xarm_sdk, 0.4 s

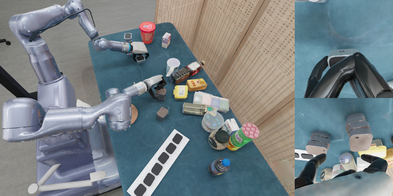R 487 -20 112, 37 -33 -87, 67 75 1, 69, tips 7 84 131, -2 141 145, -13 80 91, -31 83 85, -46 81 73. L 478 316 45, 0 -14 -99, 100 0 0, 58, tips 14 89 124, 31 137 139, 33 73 86, 42 80 64, 58 79 56. Camera 252 -503 907, 17 50 -85, 95 -32 0
right.set_servo_cartesian([487.2, -20.0, 112.3, 179.7, 29.9, 138.0])
right.set_gripper_position(560)
right.move_thumb(7.3, 84.3, 130.8)
right.move_index(-1.7, 141.1, 145.0)
right.move_middle(-13.3, 80.2, 91.3)
right.move_ring(-30.9, 83.2, 84.9)
right.move_little(-45.6, 81.5, 73.3)
left.set_servo_cartesian([478.2, 315.9, 45.0, -179.8, 7.9, 89.8])
left.set_gripper_position(472)
left.move_thumb(14.0, 89.2, 124.3)
left.move_index(30.5, 137.0, 139.1)
left.move_middle(32.6, 72.6, 86.1)
left.move_ring(42.2, 80.1, 64.3)
left.move_little(57.5, 79.4, 56.4)

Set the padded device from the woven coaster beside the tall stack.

right.set_servo_cartesian([493.0, 0.7, 104.0, 179.8, 29.7, 138.3])
right.set_gripper_position(555)
left.set_servo_cartesian([495.6, 338.6, 37.2, -179.9, 8.1, 89.8])
left.set_gripper_position(214)
left.move_thumb(14.0, 89.1, 124.3)
left.move_index(30.5, 137.7, 139.1)
